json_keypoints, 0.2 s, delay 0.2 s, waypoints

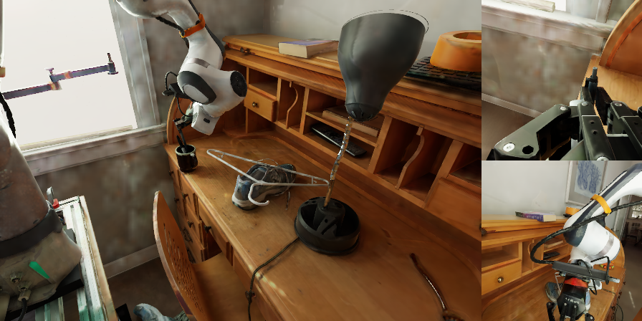R 454 294 164, -24 78 -58, 96 27 -3, 8. Camera 152 -532 547, 48 70 -53, 83 -56 0
{"arm": {"points": [482.0, 200.3, 233.7, 440.3, 289.7, 164.1, 467.0, 297.3, 163.4]}}

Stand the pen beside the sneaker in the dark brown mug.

{"arm": {"points": [488.3, 188.8, 213.2, 450.2, 279.9, 144.1, 469.7, 285.8, 144.2]}}
